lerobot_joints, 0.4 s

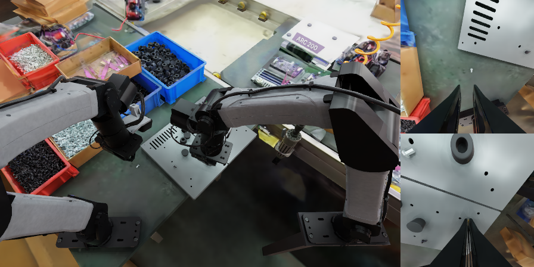R joints 61 119 85 -56 0 84, 186 27 29, 0 0 -100, -39 -92 0, 5. L joints -15 77 46 -60 0 15, 190 258 69, -2 1 -100, -49 -87 0, 24. Camera -91 62 614, 54 -1 -84, -2 -100 0
{"right_j1.pos": 61.2, "right_j2.pos": 118.7, "right_j3.pos": 84.7, "right_j4.pos": -55.9, "right_j5.pos": -0.2, "right_j6.pos": 83.9, "right_grip.pos": 5, "left_j1.pos": -14.9, "left_j2.pos": 76.8, "left_j3.pos": 46.2, "left_j4.pos": -60.4, "left_j5.pos": 0.0, "left_j6.pos": 14.6, "left_grip.pos": 24}

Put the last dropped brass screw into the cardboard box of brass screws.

{"right_j1.pos": 61.2, "right_j2.pos": 118.8, "right_j3.pos": 85.1, "right_j4.pos": -57.2, "right_j5.pos": -0.5, "right_j6.pos": 83.8, "right_grip.pos": 0, "left_j1.pos": -18.5, "left_j2.pos": 76.4, "left_j3.pos": 45.2, "left_j4.pos": -59.1, "left_j5.pos": 0.2, "left_j6.pos": 9.0, "left_grip.pos": 25}
